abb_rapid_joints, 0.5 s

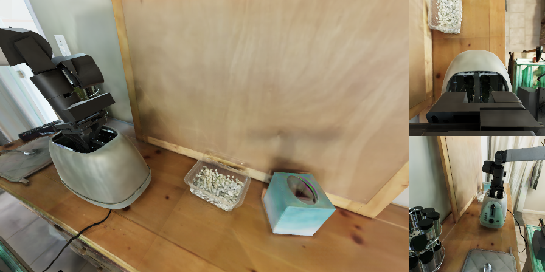R joints -14 103 99 -78 17 72, 337 -96 170, 7 -33 -94, -100 -5 -5, 10. Camera 157 -526 466, 75 34 -57, 44 -89 5
MoveAbsJ [-14.2,102.8,99.5,-78.1,17.4,72.4], vmax, fine, tool0;
g_MoveTo 10.2;

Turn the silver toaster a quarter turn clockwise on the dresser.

MoveAbsJ [-13.7,105.0,95.9,-78.2,18.5,73.8], vmax, fine, tool0;
g_MoveTo 0.0;
